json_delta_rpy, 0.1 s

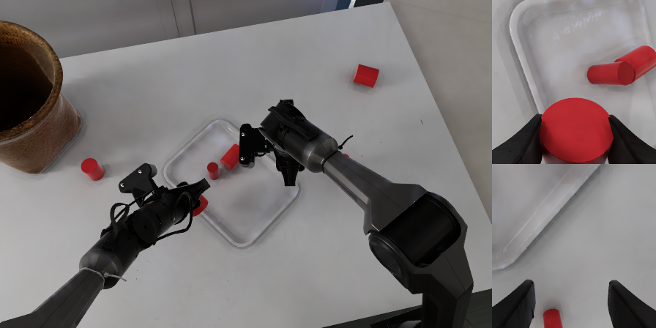R 405 -163 87, 19 -22 -96, 95 -19 24, 53. L 352 64 76, 46 -37 -81, 20 -84 50, 44. Camera 83 -1 901, 35 -7 -93, -20 -98 0

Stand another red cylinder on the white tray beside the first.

{"right": {"position": {"x": -1.3, "y": -7.0, "z": -0.2}, "rotation": {"roll": 1.0, "pitch": 0.0, "yaw": -3.8}, "grip": 0.54}, "left": {"position": {"x": 0.8, "y": -7.0, "z": 2.1}, "rotation": {"roll": 1.2, "pitch": -2.8, "yaw": -1.2}, "grip": 0.00}}
